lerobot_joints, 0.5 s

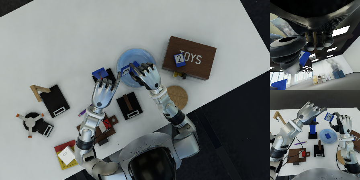R joints -2 -14 15 -28 -66 10 -13, 327 -74 242, 79 57 -24, -42 20 -89, 40, tips -8 -64 138, -8 -118 135, 5 -76 88, 19 -80 86, 30 -85 75. L joints -25 30 -15 -27 52 -10 -16, 312 3 271, 55 -59 -59, 32 -51 80, 66, tips -9 57 138, -10 139 133, 7 79 84, 22 81 85, 36 82 77. Camera 183 -22 1339, 6 -3 -100, -40 -92 0
{"right_j1.pos": -1.6, "right_j2.pos": -14.4, "right_j3.pos": 15.1, "right_j4.pos": -28.0, "right_j5.pos": -65.6, "right_j6.pos": 10.2, "right_j7.pos": -12.7, "right_grip.pos": 48, "right_thumb_x.pos": -7.8, "right_thumb_y.pos": -64.2, "right_thumb_z.pos": 137.9, "right_index_x.pos": -8.3, "right_index_y.pos": -118.3, "right_index_z.pos": 135.3, "right_middle_x.pos": 5.1, "right_middle_y.pos": -75.9, "right_middle_z.pos": 87.6, "right_ring_x.pos": 19.2, "right_ring_y.pos": -79.6, "right_ring_z.pos": 85.6, "right_little_x.pos": 30.3, "right_little_y.pos": -84.9, "right_little_z.pos": 75.1, "left_j1.pos": -25.1, "left_j2.pos": 30.0, "left_j3.pos": -14.8, "left_j4.pos": -27.5, "left_j5.pos": 51.9, "left_j6.pos": -9.8, "left_j7.pos": -15.8, "left_grip.pos": 78, "left_thumb_x.pos": -9.3, "left_thumb_y.pos": 57.5, "left_thumb_z.pos": 137.8, "left_index_x.pos": -9.6, "left_index_y.pos": 139.4, "left_index_z.pos": 132.8, "left_middle_x.pos": 6.7, "left_middle_y.pos": 78.7, "left_middle_z.pos": 84.5, "left_ring_x.pos": 21.6, "left_ring_y.pos": 81.0, "left_ring_z.pos": 84.6, "left_little_x.pos": 35.6, "left_little_y.pos": 81.9, "left_little_z.pos": 77.0}

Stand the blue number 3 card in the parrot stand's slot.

{"right_j1.pos": -1.7, "right_j2.pos": -14.3, "right_j3.pos": 15.2, "right_j4.pos": -27.9, "right_j5.pos": -65.7, "right_j6.pos": 10.2, "right_j7.pos": -12.8, "right_grip.pos": 0, "right_thumb_x.pos": -7.8, "right_thumb_y.pos": -64.1, "right_thumb_z.pos": 137.9, "right_index_x.pos": -8.3, "right_index_y.pos": -118.4, "right_index_z.pos": 135.3, "right_middle_x.pos": 5.1, "right_middle_y.pos": -75.9, "right_middle_z.pos": 87.7, "right_ring_x.pos": 19.2, "right_ring_y.pos": -79.6, "right_ring_z.pos": 85.6, "right_little_x.pos": 30.3, "right_little_y.pos": -84.9, "right_little_z.pos": 75.1, "left_j1.pos": -27.8, "left_j2.pos": 28.3, "left_j3.pos": -17.7, "left_j4.pos": -27.9, "left_j5.pos": 56.3, "left_j6.pos": -8.7, "left_j7.pos": -16.6, "left_grip.pos": 75, "left_thumb_x.pos": -9.3, "left_thumb_y.pos": 57.4, "left_thumb_z.pos": 137.8, "left_index_x.pos": -9.6, "left_index_y.pos": 139.4, "left_index_z.pos": 132.8, "left_middle_x.pos": 6.7, "left_middle_y.pos": 78.7, "left_middle_z.pos": 84.5, "left_ring_x.pos": 21.6, "left_ring_y.pos": 81.0, "left_ring_z.pos": 84.6, "left_little_x.pos": 35.6, "left_little_y.pos": 81.9, "left_little_z.pos": 76.9}
